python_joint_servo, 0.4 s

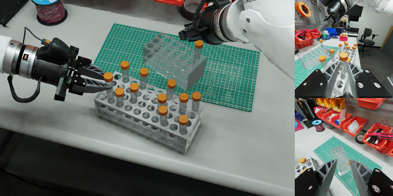R joints 25 -65 -21 -75 121 40 -12, 637 22 193, 58 43 -70, 59 -81 -1, 31. L joints 26 -31 -29 -60 -58 2 -86, 490 199 133, 10 -94 -32, -99 -12 5, 15. Camera 13 0 765, 58 13 -80, 21 -98 0
right.servo_j([0.433, -1.126, -0.359, -1.317, 2.113, 0.696, -0.205])
right.gripper.move(0.031)
left.servo_j([0.448, -0.538, -0.505, -1.045, -1.013, 0.038, -1.496])
left.gripper.move(0.015)

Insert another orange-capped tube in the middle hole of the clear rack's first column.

right.servo_j([0.535, -1.134, -0.300, -1.443, 2.252, 0.742, -0.329])
right.gripper.move(0.032)
left.servo_j([0.383, -0.310, -0.495, -1.403, -1.164, 0.234, -1.186])
left.gripper.move(0.000)
